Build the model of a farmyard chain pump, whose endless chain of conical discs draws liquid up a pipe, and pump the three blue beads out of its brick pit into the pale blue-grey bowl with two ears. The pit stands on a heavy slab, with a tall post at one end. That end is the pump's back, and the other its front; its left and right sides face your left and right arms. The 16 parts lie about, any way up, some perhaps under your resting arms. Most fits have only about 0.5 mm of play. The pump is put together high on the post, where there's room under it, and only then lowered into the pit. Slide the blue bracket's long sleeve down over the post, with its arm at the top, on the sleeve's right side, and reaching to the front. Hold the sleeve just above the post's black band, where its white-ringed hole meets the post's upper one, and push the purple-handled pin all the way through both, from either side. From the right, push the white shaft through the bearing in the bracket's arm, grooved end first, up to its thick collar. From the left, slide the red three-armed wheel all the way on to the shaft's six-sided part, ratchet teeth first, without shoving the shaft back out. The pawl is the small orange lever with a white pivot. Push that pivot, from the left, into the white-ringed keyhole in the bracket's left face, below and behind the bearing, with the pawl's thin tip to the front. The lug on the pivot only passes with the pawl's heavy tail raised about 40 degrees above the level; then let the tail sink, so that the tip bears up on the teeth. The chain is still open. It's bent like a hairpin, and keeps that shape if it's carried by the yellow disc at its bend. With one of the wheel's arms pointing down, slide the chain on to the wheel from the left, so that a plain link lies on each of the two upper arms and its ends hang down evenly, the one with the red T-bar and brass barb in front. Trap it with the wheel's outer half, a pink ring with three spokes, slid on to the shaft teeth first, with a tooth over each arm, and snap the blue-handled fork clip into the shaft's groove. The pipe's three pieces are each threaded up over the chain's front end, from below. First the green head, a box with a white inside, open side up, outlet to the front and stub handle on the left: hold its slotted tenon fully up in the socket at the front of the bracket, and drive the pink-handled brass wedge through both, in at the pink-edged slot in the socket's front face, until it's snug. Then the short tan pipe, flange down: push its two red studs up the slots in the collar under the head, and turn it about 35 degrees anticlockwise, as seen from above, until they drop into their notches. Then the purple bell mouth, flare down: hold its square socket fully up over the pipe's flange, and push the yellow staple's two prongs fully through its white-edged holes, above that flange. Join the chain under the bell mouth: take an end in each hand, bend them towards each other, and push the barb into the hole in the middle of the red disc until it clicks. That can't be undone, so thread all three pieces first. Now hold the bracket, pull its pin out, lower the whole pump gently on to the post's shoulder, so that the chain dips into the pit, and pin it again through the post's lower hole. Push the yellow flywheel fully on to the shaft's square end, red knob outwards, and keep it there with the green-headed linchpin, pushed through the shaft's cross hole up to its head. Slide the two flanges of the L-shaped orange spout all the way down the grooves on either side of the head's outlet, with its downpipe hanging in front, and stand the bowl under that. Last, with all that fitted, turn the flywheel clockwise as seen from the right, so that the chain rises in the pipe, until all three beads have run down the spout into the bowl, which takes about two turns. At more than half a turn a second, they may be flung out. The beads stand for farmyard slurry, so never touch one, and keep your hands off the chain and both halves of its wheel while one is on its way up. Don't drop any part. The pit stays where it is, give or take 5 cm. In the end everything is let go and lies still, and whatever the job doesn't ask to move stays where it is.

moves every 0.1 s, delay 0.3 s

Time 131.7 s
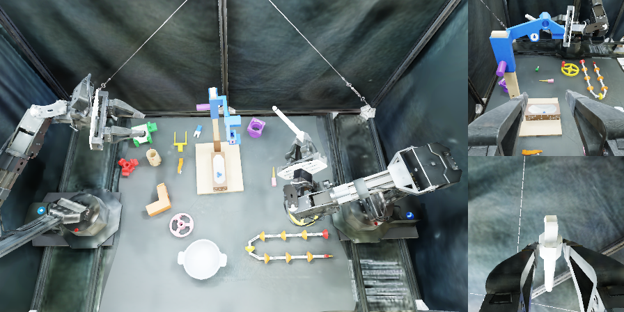C565 R552690359521500598442581512024 L442666347596528506507497400042

R494479500513487481490
R493478499514488481490
R493479499514488481490
R493479499514488481490
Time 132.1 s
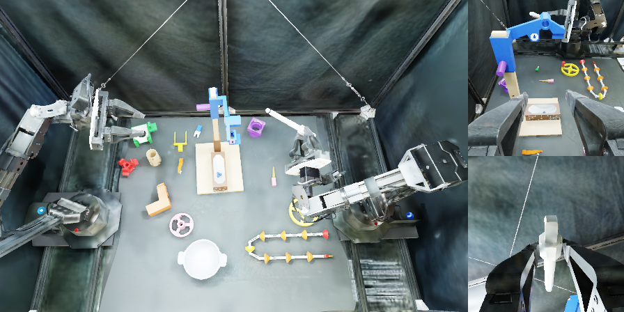C565 R550681359504483599460590517024 L442666347596528506507497400042

R493479499514489482490
R493478500515490482490
R493479500516490482490
R487483499514492484490
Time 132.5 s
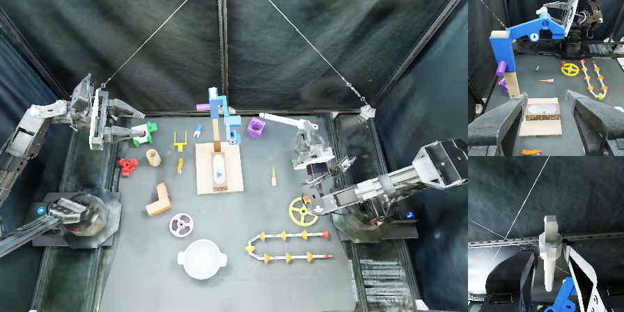C565 R548673359485470594476594526024 L442666347596528506507497400042

R481487498512493487490
R481495497508496491490
R484499497505498495490
R485501497503499497490
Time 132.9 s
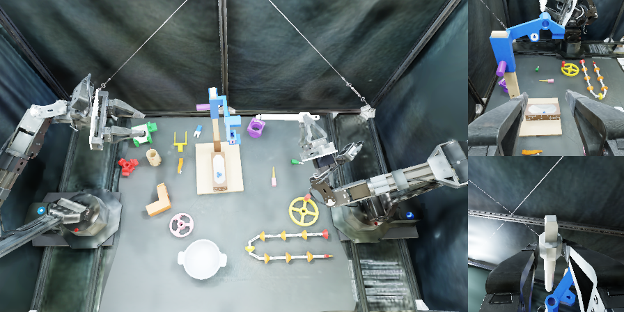C565 R546666359471461587487592537024 L442666347596528506507497400042

R486502498502499497490
R486502498502499498490
R487502498502500498490
R490501498
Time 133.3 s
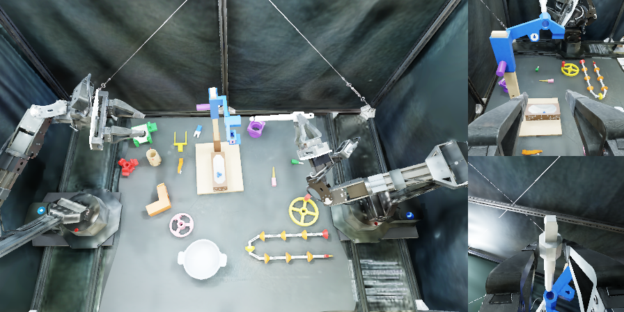C565 R542664359466458584492591542024 L442666347596528506507497400042

R493501498
R495502498
R496502498
R496502498502499498490
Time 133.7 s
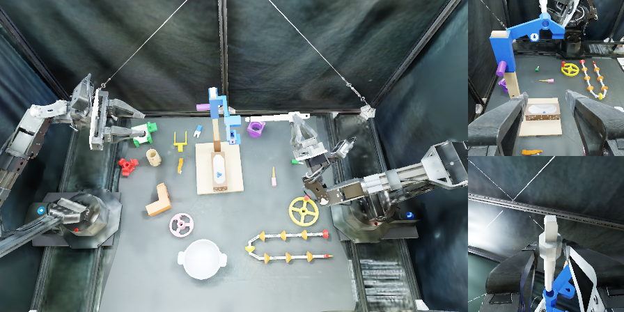C565 R539664359466458584492591542024 L442666347596528506507497400042

R496502499
R497502499
R497502499
R498502500
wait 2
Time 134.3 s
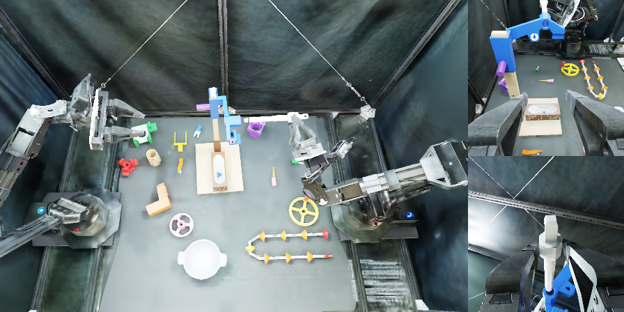C565 R538664358465457584492590543024 L442666347596528506507497400042

hold
R498501500
R496501500
R497501500
R498499500
R499498500
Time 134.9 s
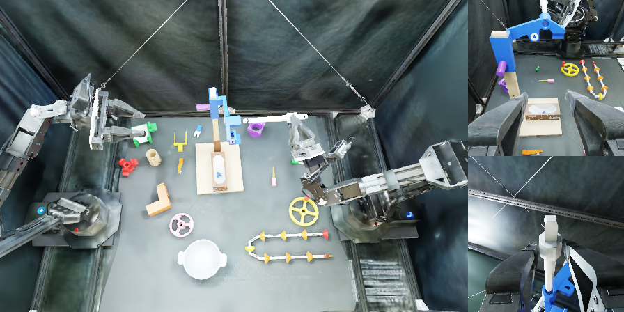C565 R537665358465457583493590543024 L442666347596528506507497400042

hold
R500498500
R500498500
R500498501
R500498500
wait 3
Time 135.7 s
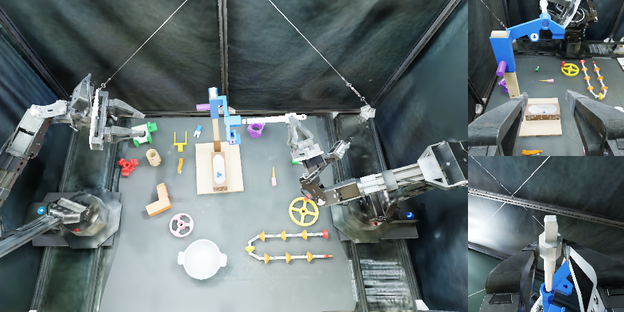C565 R537665358465457583493590543024 L442666347596528506507497400042

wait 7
R499499500500501500505
R498500500
R496501500
R495501500
R495501501
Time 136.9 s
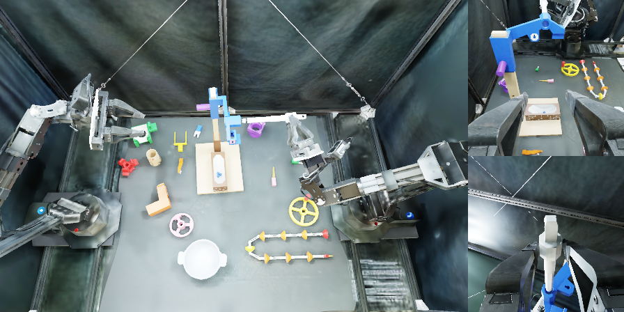C565 R537664358465457583492590543024 L442666347596528506507497400042

R495502500
R493502500
R492501500
R492502500
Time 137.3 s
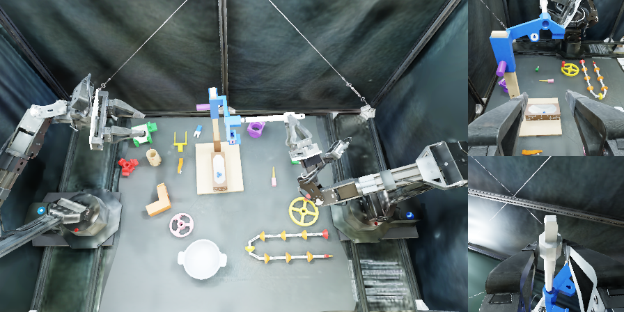C565 R536664358466457583492590543024 L442666347596528506507497400042

R492502500
R491502500
R492501500
R492502500
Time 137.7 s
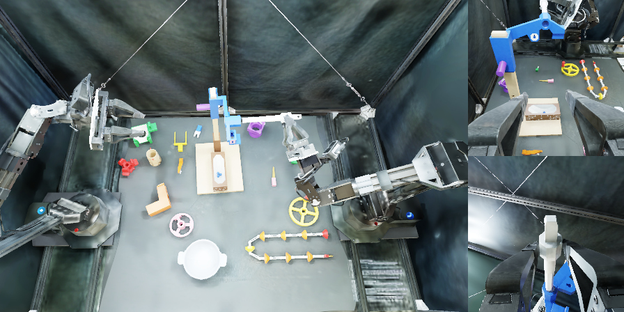C565 R534664358466457584493590543024 L442666347596528506507497400042

R492501500
R491501500
R491502500
R491502500
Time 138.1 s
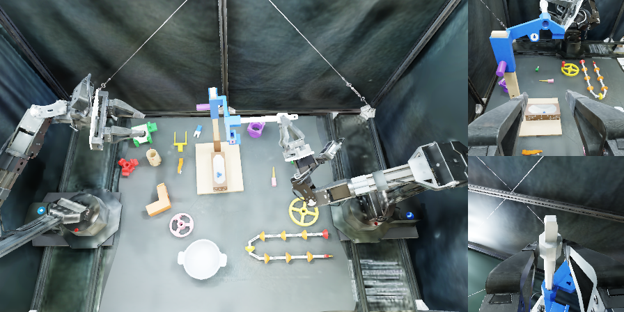C565 R531664358465457584493590543024 L442666347596528506507497400042

R492501499
R492500500
R491500500
R491501500
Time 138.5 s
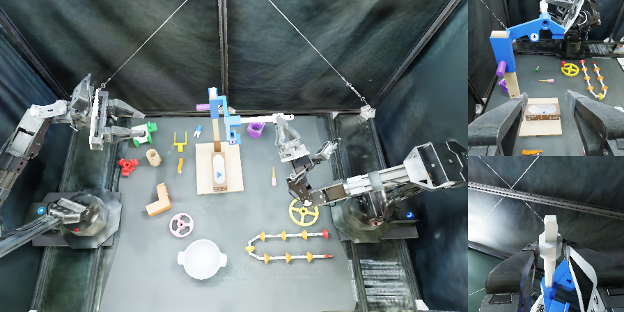C565 R528664358465457584493590543024 L442666347596528506507497400042

R492501499
R491501499
R492501500
R492501500
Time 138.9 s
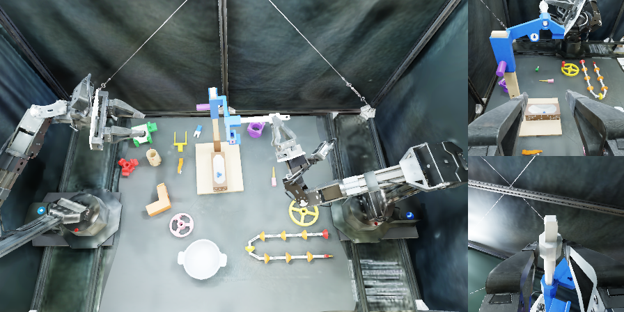C565 R526664357466457584493590543024 L442666347596528506507497400042

R491500500
R492500500
R492500499
R491500500
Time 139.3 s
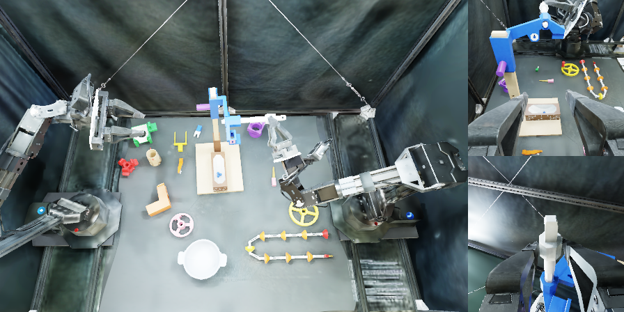C565 R523664357466457584493590543024 L442666347596528506507497400042

R492500500
R492500500
R492501499
R492501500
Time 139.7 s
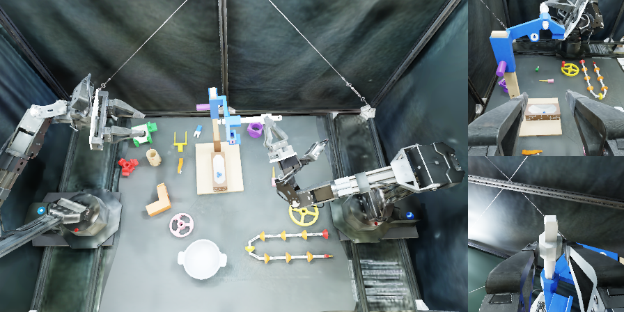C565 R520664357466457584493590543024 L442666347596528506507497400042

R492500500
R491501500
R493499500
R492499499
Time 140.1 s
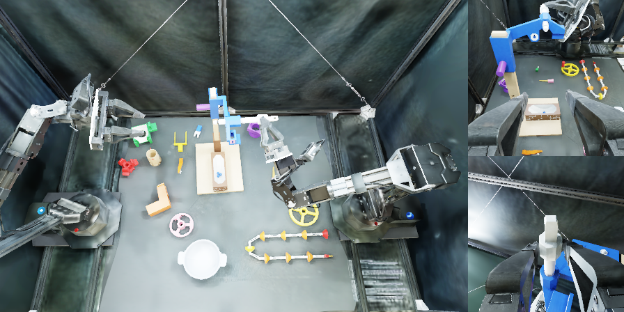C565 R518664357466457584493590543024 L442666347596528506507497400042

R491501500
R492501500
R492500500
R491500499
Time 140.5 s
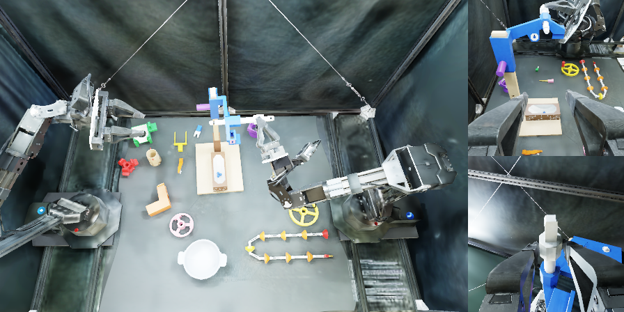C565 R515664356466457584493590543024 L442666347596528506507497400042

R493500499
R493500500
R492499500
R492500500
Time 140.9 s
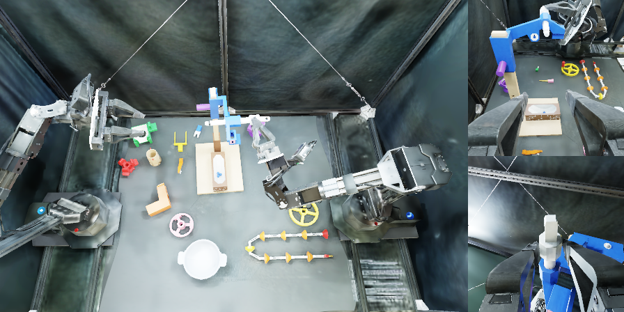C565 R512664356466457584493590543024 L442666347596528506507497400042

R492501500
R489501499
R500500500500500500500
R500500500
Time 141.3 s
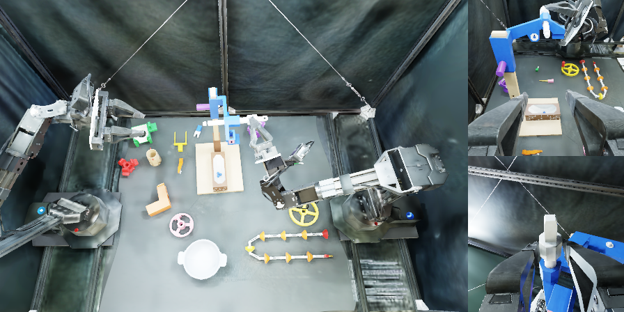C565 R511664356467457584492590543024 L442666347596528506507497400042

hold
hold
hold
R500501499500498499500
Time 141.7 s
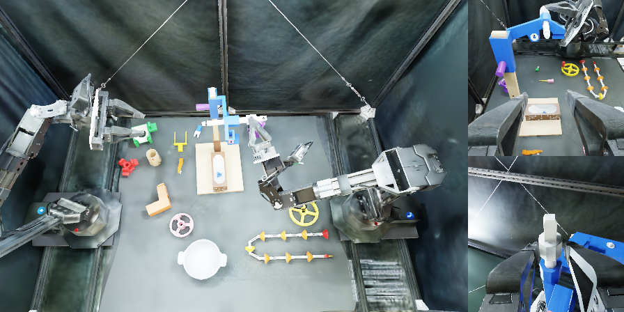C565 R511664356468457584492590543024 L442666347596528506507497400042

R501502499500497498500
R498502499500497498500
R493501499500497498500
R492501499
R490501498
R487501498
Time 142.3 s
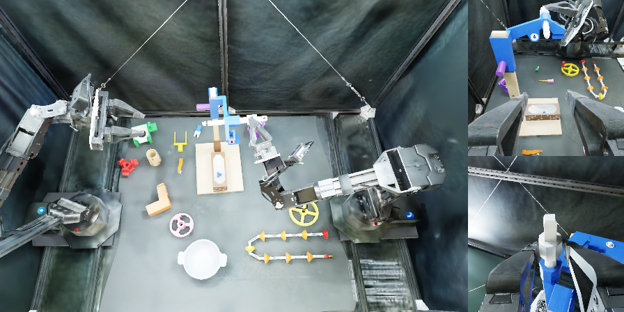C565 R511664356467457584492590543024 L442666347596528506507497400042

R488502498
R489502499
R490502499
R490502498
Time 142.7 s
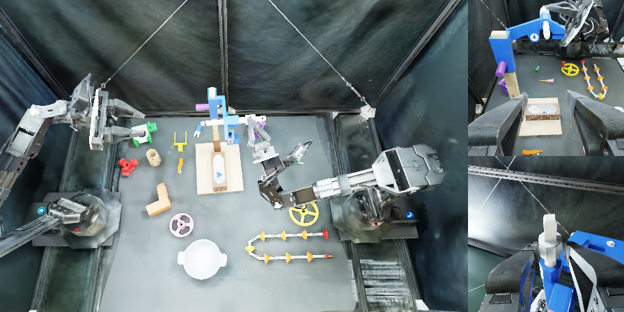C565 R510664356467457584492590543024 L442666347596528506507497400042

R491501499
R500500500500500500500
R500500500
hold
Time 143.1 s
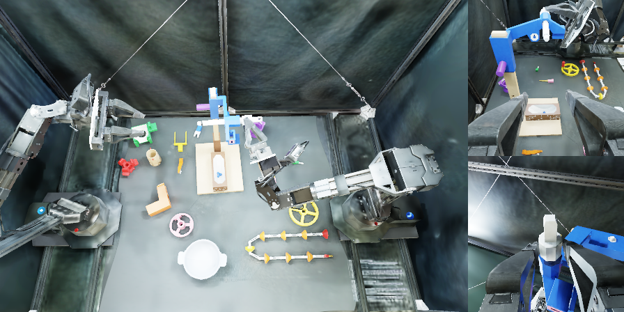C565 R507664356466457584492590543024 L442666347596528506507497400042

hold
R499500500
R498500500
R497500500
R496501499
R497500499
R497501500
R498501500
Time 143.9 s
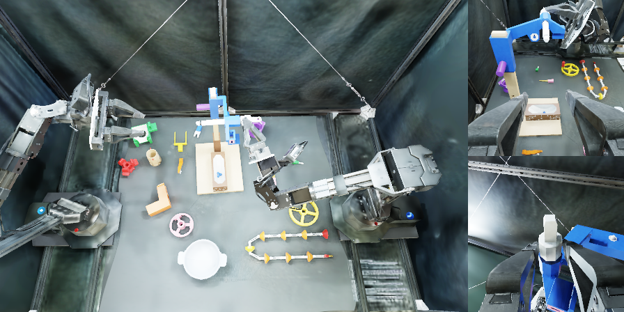C565 R507664356466457584492590543024 L442666347596528506507497400042

hold
hold
hold
L494513503499499507500
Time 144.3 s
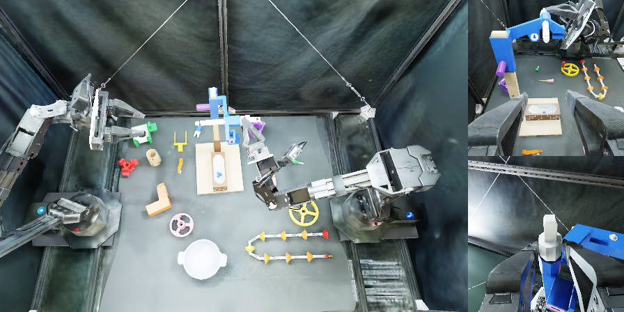C565 R506664356466457584492590543024 L442666347596528506507497400042

L488527506497497513500
L487529507497496514500
L485532508496495515500
L483536509496495516500
L485533508496496514500
L484535508496496515500
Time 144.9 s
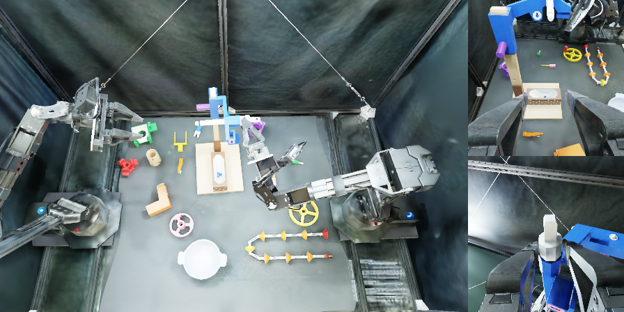C565 R506664356466457584492590543024 L439672348591540507510496401042

L482537508495495517500
L485533507496495515500
L484534507496496515500
L483537507496496517500
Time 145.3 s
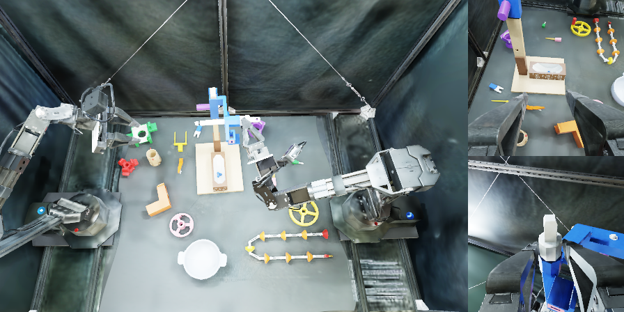C565 R506664356466457584492590543024 L433683350583556510516493402042

L486532506496497515500
L486533505496497515500
L483536506496496517500
L485532506497496515500
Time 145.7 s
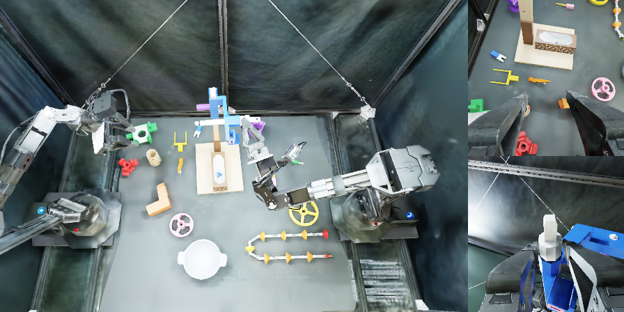C565 R506664356466457584492590543024 L428694352570570510523491403042

L485533506497497515500
L483536507497496517500
L485532506497496515500
L485532506497497516500
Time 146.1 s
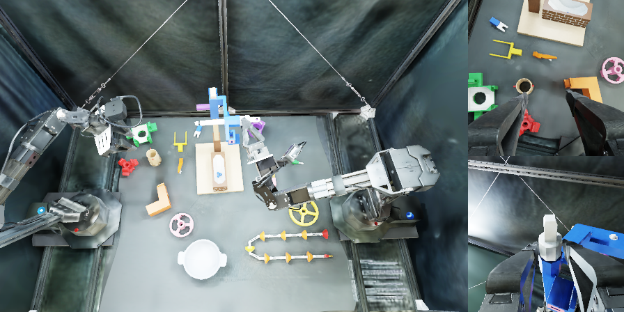C565 R506664356466457584492590543024 L423704354556582509529491405042

L482535506497497517500
L484531506497497515500
L484532506497497515500
L482535507497496517500
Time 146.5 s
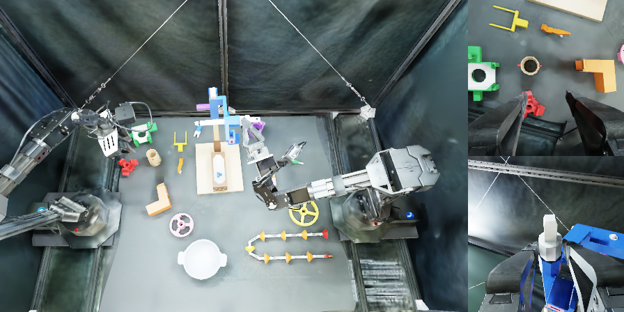C565 R506664356466457584492590543024 L418713356542590508535492407042

L485530505498497515500
L484530505498498515500
L484529506498498515500
L485528506498498514500
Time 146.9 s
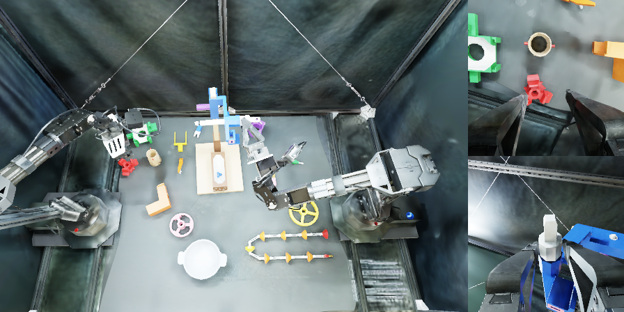C565 R506664356466457584492590543024 L413726358522597504542494409042

L489519504499499510500
L492516502499499506500
L494516501500500504500
L495515501500500504500
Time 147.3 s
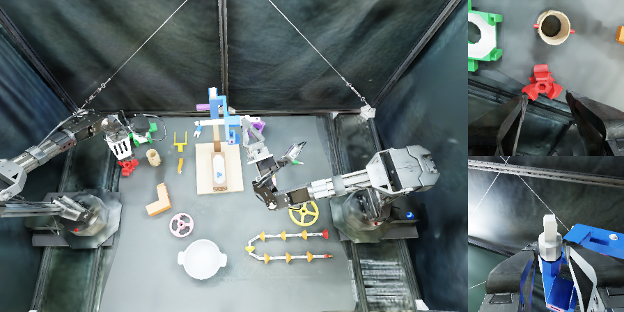C565 R506664356466457584492590543024 L409734359508600500546497411042

L496513501501500503500
L497511500
L497510501
L497509500500500502500
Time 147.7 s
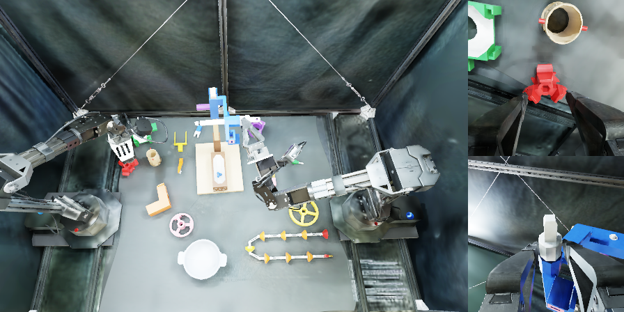C565 R506664356466457584492590543024 L407740360503600499547498412042

L497509500
L497508500500501503500
L497505500
L497502499
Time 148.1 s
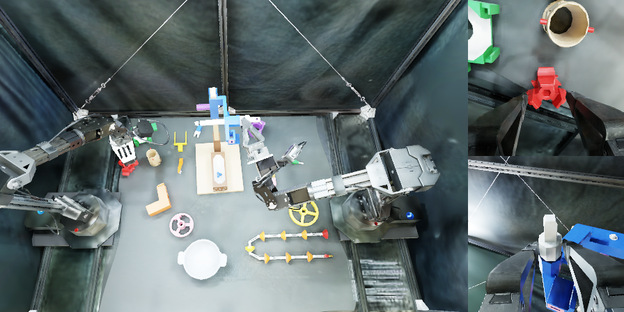C565 R506664356466457584492590543024 L407743360502600499548498412042

L497501499
L498501500
L498500500
L498501500
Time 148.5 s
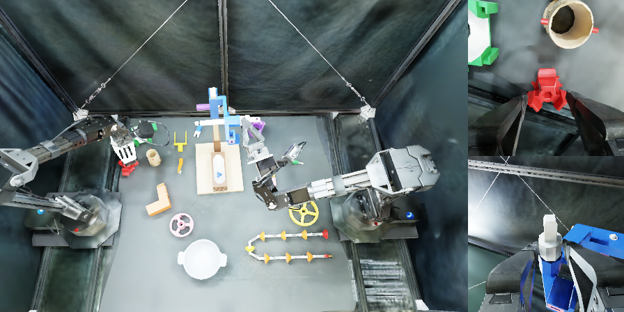C565 R506664356466457584492590543024 L407745360500600498547498412042

L498500499
hold
hold
hold
hold
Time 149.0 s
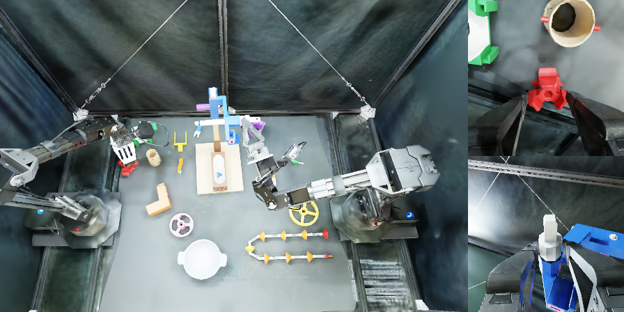C565 R506664356466457584492590543024 L406745360499600499547499412042

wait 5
L500509499
L500516499
L501519499500499499500
L501519499
L500516499
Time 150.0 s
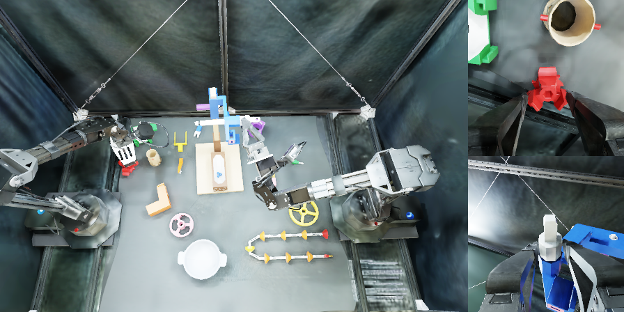C565 R506664356466457584492590543024 L406746360499600499547500412042

L500514499
L500512500
L499512499
L500508500
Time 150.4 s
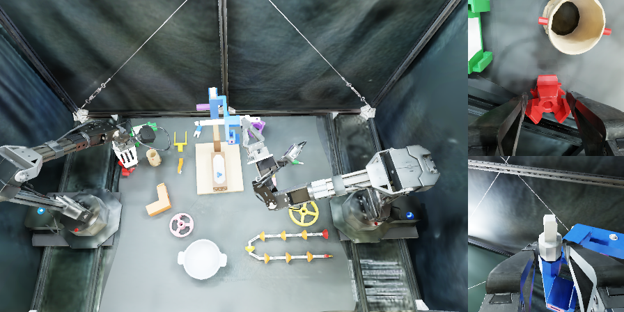C565 R506664356466457584492590543024 L406752360500600500547500412042

L499508499
L499509499
L499508499
L499505500
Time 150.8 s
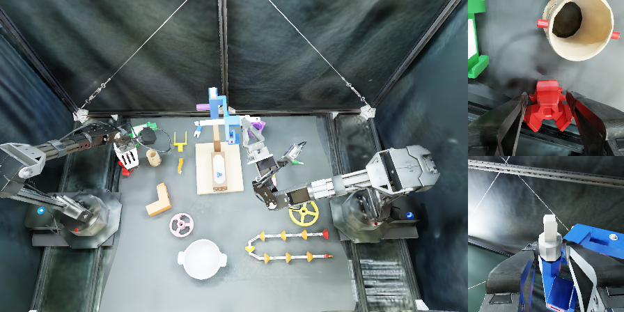C565 R506664356466457584492590543024 L406754360500600500547500412042

L499504500
L499504499
L499503499
L499503500
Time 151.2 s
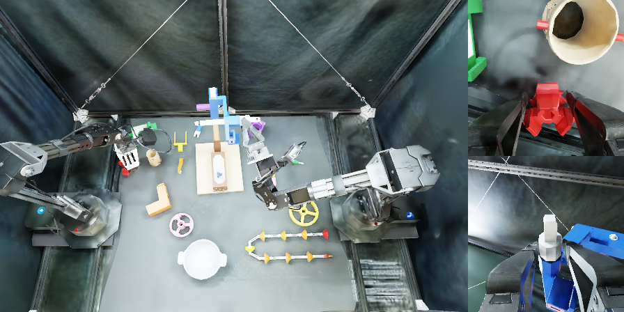C565 R506664356466457584492590543024 L406756360500600500547500412042

L499502500
hold
hold
hold
L500500500500500500470
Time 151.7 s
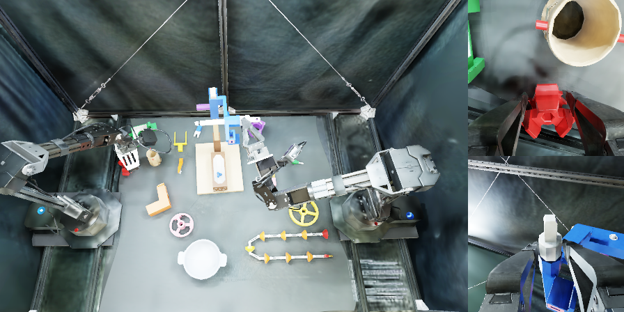C565 R506664356466457584492590543024 L406756360500600499547499412042

L500500501500500500470
L500500501500500500482
L500500500500500500489
L500500500500500500489
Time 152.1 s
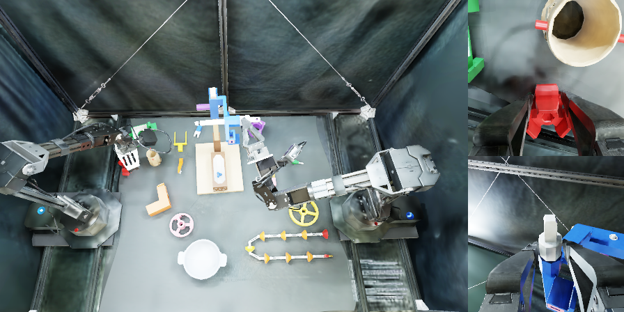C565 R506664356466457584492590543024 L406756360500600499547499412027

L500500500500500500489
L500496501
L500492501
L500482500
L502471502
L502463504
L503461504
